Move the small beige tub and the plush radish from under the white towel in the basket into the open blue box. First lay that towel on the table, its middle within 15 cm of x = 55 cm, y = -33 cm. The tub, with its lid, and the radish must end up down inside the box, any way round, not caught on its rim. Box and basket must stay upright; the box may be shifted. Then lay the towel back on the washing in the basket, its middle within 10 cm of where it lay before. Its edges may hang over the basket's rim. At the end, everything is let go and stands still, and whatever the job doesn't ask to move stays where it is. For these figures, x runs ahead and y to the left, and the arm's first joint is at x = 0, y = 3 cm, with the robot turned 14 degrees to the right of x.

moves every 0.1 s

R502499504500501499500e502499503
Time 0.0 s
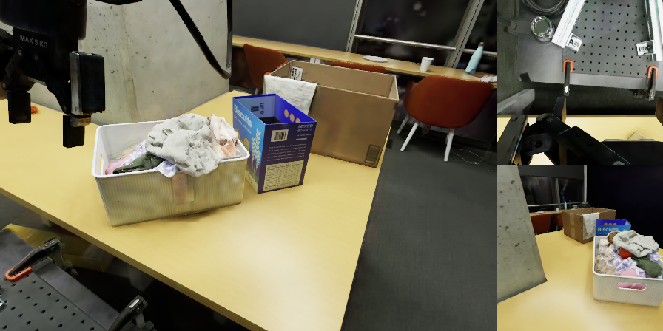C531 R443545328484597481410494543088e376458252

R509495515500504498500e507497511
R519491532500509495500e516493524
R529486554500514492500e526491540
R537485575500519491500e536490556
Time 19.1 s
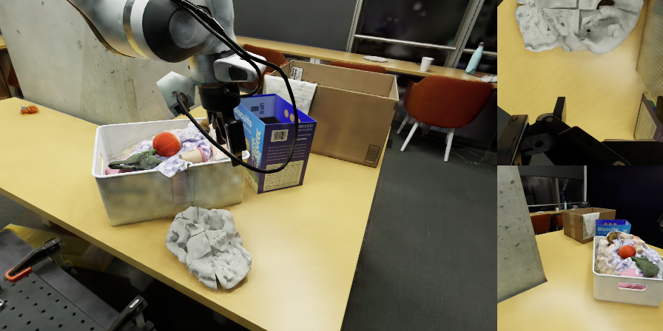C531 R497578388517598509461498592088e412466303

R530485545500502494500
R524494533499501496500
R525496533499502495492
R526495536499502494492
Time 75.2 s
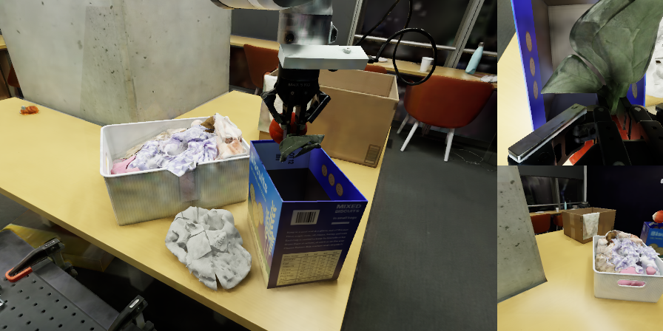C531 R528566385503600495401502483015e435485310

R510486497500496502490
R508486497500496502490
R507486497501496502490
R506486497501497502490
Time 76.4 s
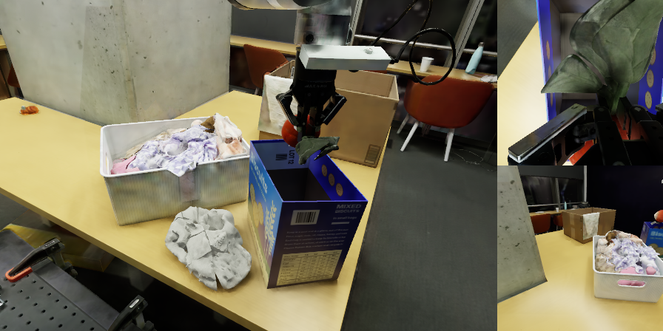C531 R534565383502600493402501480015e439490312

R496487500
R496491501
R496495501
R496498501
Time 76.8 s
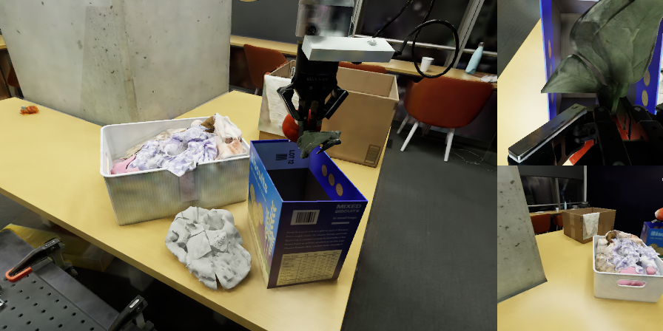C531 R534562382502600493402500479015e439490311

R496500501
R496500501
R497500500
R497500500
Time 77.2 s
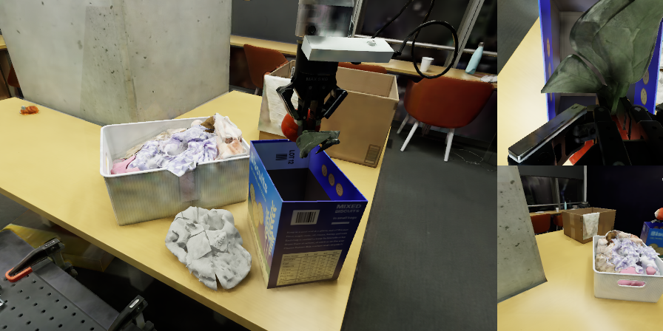C531 R534562383501600494402500479015e439490311

R498500499
R498500499
R498500499
R498500499
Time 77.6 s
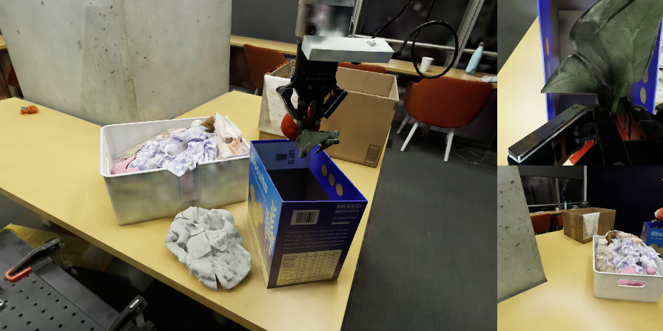C531 R533562383501600495402500479015e439490311

R498500499
R499500499
hold
hold
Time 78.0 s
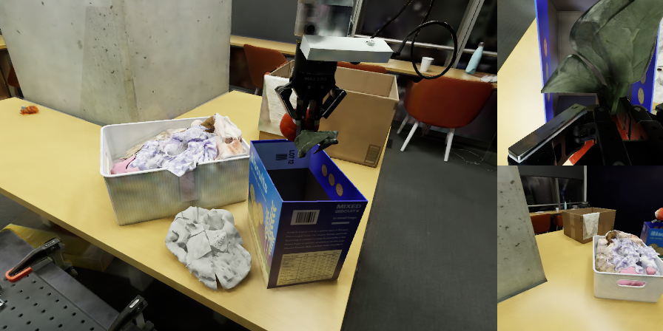C531 R533562383501600494402499479015e439489311

hold
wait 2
R502515501
R503529501499500499490
R503542501
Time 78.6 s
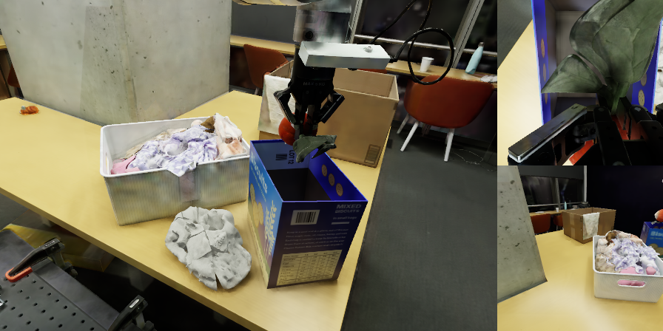C531 R532564382500600494402499479015e439489311

R505550501498500498490
R506551501497500498490
R508552501497501497490
R509551501496501497490
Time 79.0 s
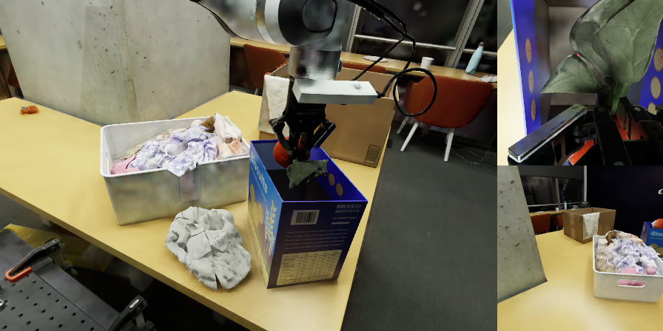C531 R531580382499600493403497478015e441492312

R510550501496501496490
R511550501495501495490
R511551501495501495490
R510550502495501495490
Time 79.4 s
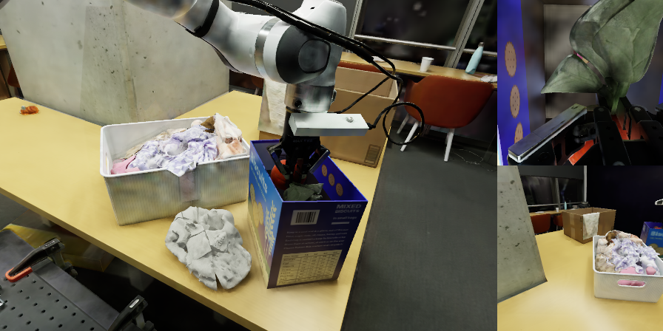C531 R531595382498600491403496477015e443496314

R510549503495501495490
R510545503495501494490
R510540503495502494490
R510527503496502494490
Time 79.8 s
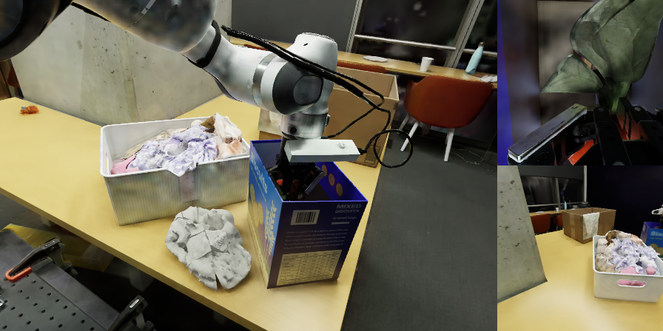C531 R531607382498599489403496477015e445502316

R510522503496501495490
R511518503497501495490
R511518504497501495490
R512516504497501495490
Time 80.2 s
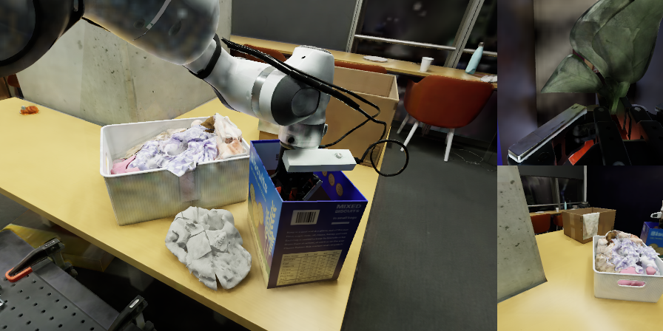C531 R531612381498599489403496477015e445504316

R511516504497501495490
R512515504497501495490
R512514505497501495490
R512514505497501494490
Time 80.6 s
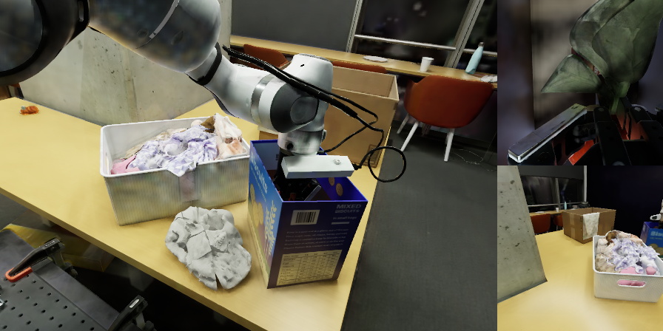C531 R531615381498599489403496477015e446505317

R512514505497501494490
R512513505497501495490
R511510505497501495523
R512507505497501495523
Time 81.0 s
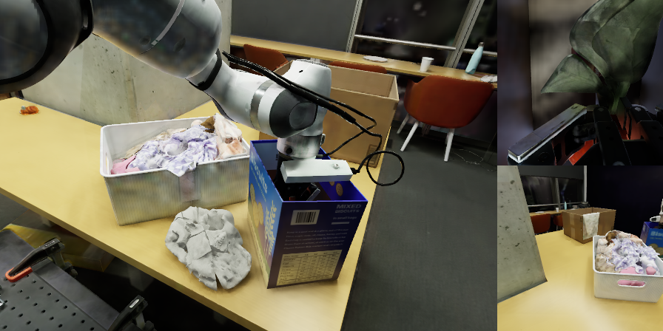C531 R531617381498599489403496477016e446506317

R512505505497501495523
R512505505497501495520
R512505505497501495511
R510505505497501495500
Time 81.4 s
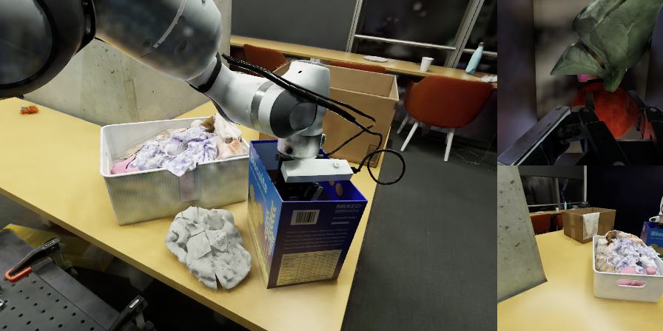C531 R532618382501599487402498478038e446508318

R507503504498501497500
R505501503
R503499501
R502498498
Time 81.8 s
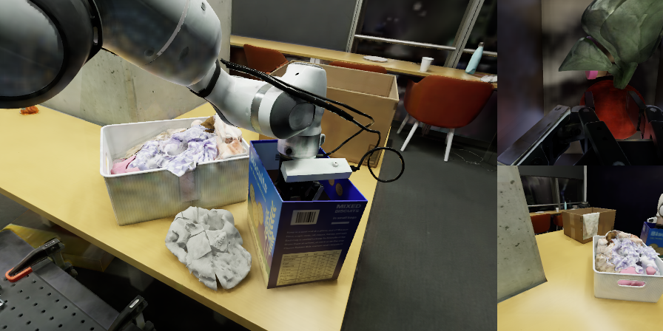C531 R534619383503599486402500479038e446510319

R500498497
R498498497
R497499498
R497499498
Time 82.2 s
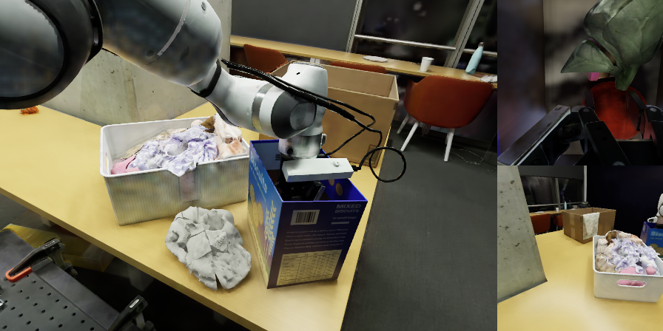C531 R535619383503599486402500479038e447510319

R497499499
R498499499
R498499500
R498499500
R498499500
R498499500
R498499500
R498499500
R498499500
hold
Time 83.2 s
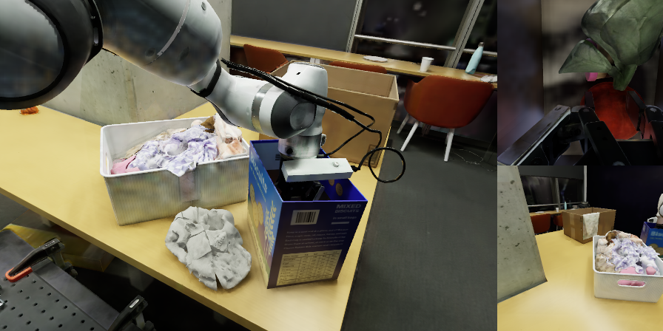C531 R534619383503599486402500479038e447510319

hold
hold
hold
hold
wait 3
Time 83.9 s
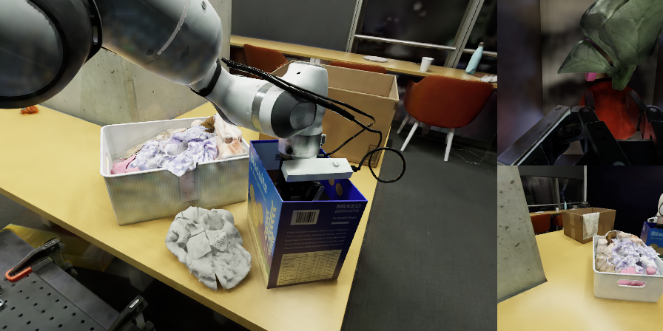C531 R534619383502599486402499479038e447510319

hold
R501485500
R501470500
R500450500
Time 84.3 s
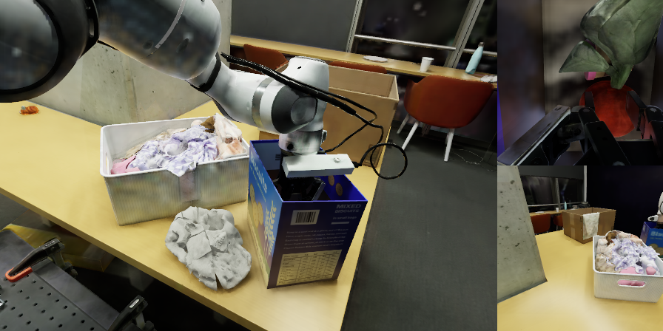C531 R534615383503599486402500479038e446508319

R500435500
R499427500502504500500
R499426500503509500500
R498428500505516501500
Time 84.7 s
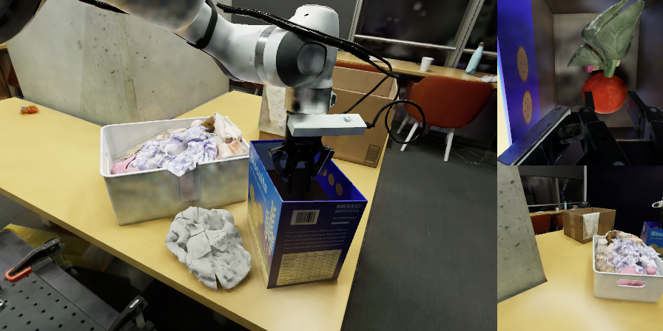C531 R534592382503599486401501483038e443498316

R497432501507521502500
R494439501508524502500
R491444501508526501500
R481460497506527501500
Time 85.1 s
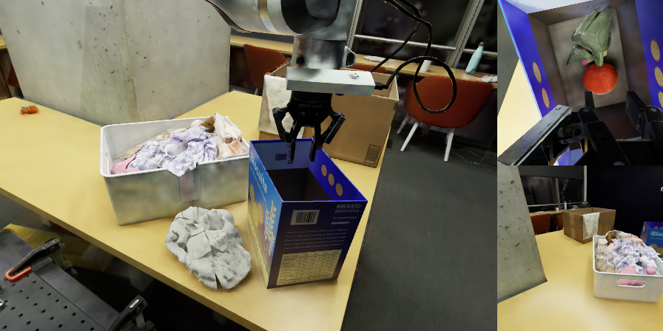C531 R533574381501600492400501503038e440491312

R471473492504527501500
R461489486503526501500
R455498483502526500500
R462502486502520499500
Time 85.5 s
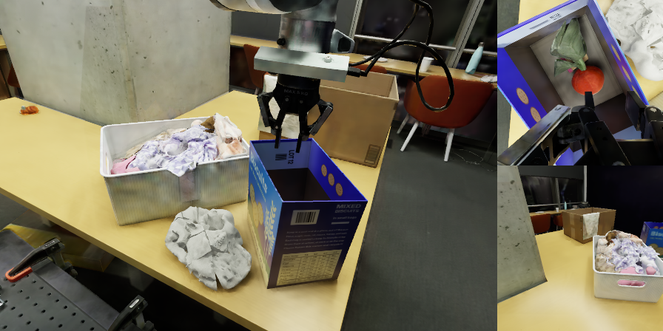C531 R523567377498600494405500530038e432480307

R461502485503520498500
R460502483503521498500
R467501486503519498500
R465500485503520498500
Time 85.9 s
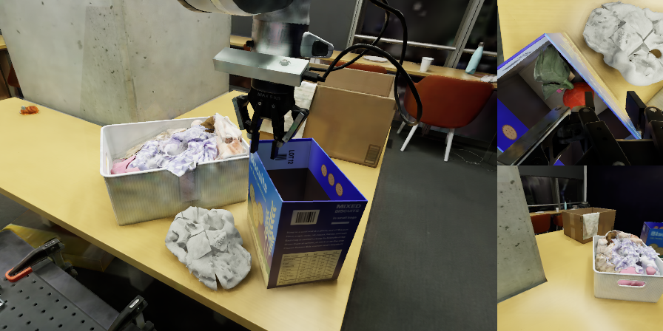C531 R512568372497600494412501547038e424471302

R463500485504522497500
R470500489504518497500
R469503488504520497500
R467505488504523497500
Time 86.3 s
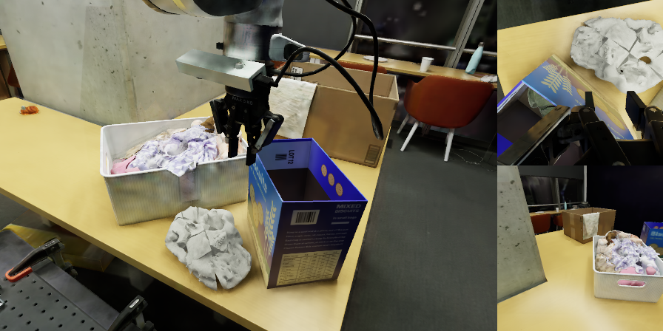C531 R501570367498600494422502562038e416465296

R466513488505526497513
R468517489505526498513
R478513494505520498510
R485514497504517498524
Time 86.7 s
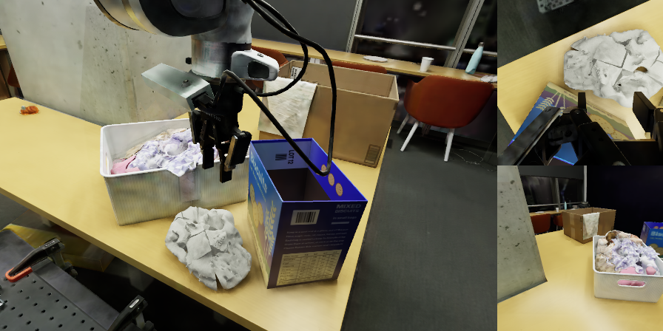C531 R491575362498600496437502577052e409461292

R491513501504515498523
R494514504504514498520
R497512505504513498511
R500509507504511498500
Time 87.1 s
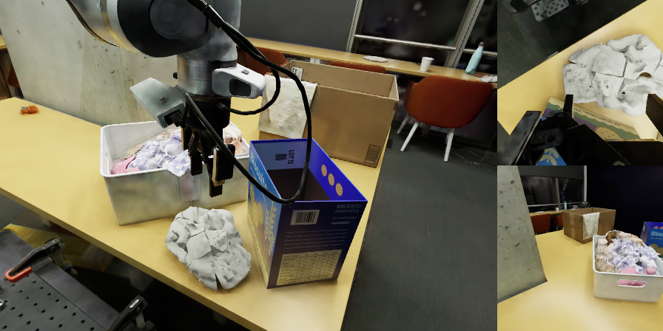C531 R486581359498600496446502584074e408461291

R503506508504509498511
R504504509504508498511
R505503509504507498508
R505503510504507498500
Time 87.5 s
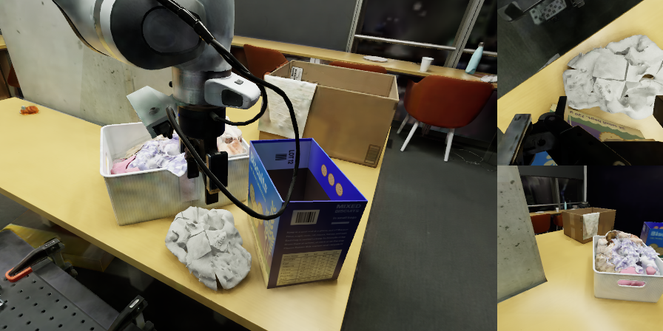C531 R485584359499600497451502587085e408461291

R505504510504507498500
R506502510504506499500
R507500511504505499500
R509497511503504499500
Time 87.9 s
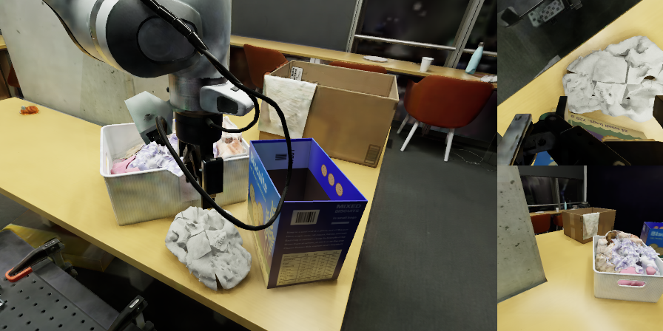C531 R484586358498600497454502589085e408461291

R510496512503503498500
R510496512503503498500
R510496512503502498500
R508496511503502499500
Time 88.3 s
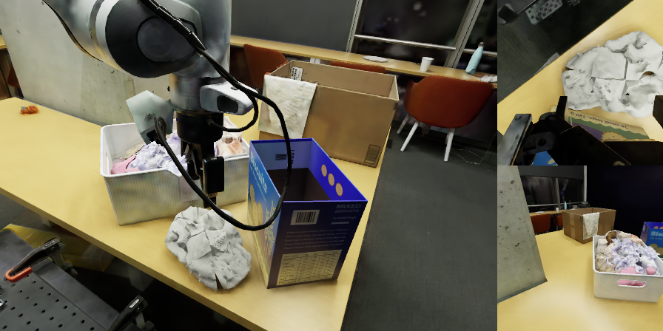C531 R485585359500600499455501589085e408461291

R507497508
R506499506
R504501504
R502502502
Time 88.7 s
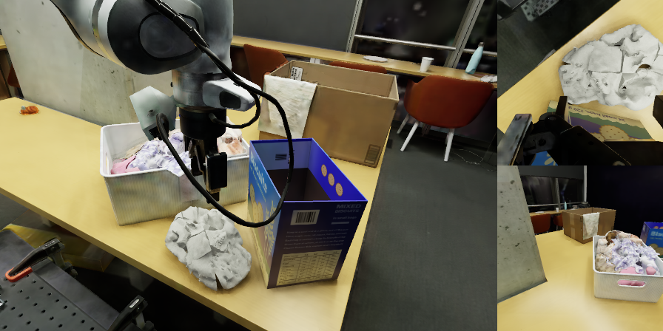C531 R486584361500600500456500590085e408461291

R501503501
R501503501
R500502500
R500501500
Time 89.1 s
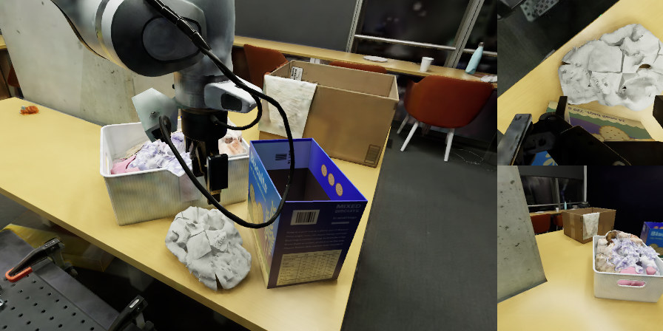C531 R486585361500600500456500590085e409461292

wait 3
R498513501
R497527503500502500500
R496541504
R494550504500504500500
